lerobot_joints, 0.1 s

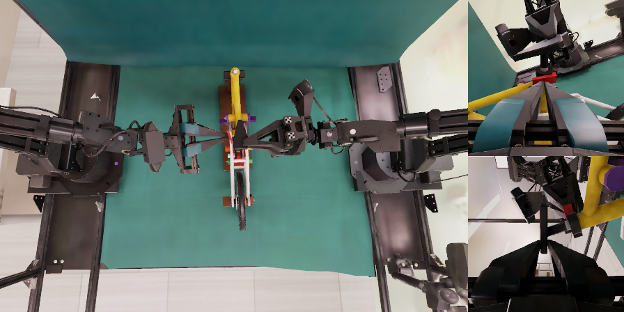R joints -5 -13 45 -19 -36 106, -14 -13 313, -12 99 3, 0 3 -100, 8. L joints 0 -15 52 -6 -37 28, 12 40 277, 6 -100 0, -92 -5 -39, 0. Camera -150 25 793, 22 -2 -97, 0 -100 2
{"right_j1.pos": -4.9, "right_j2.pos": -12.8, "right_j3.pos": 44.9, "right_j4.pos": -18.9, "right_j5.pos": -35.6, "right_j6.pos": 106.1, "right_grip.pos": 13, "left_j1.pos": -0.5, "left_j2.pos": -15.0, "left_j3.pos": 52.2, "left_j4.pos": -5.6, "left_j5.pos": -37.1, "left_j6.pos": 27.6, "left_grip.pos": 0}

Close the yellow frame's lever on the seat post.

{"right_j1.pos": -4.9, "right_j2.pos": -12.8, "right_j3.pos": 44.9, "right_j4.pos": -18.9, "right_j5.pos": -35.6, "right_j6.pos": 106.1, "right_grip.pos": 0, "left_j1.pos": 0.1, "left_j2.pos": -14.5, "left_j3.pos": 51.2, "left_j4.pos": -4.9, "left_j5.pos": -37.1, "left_j6.pos": 26.9, "left_grip.pos": 0}
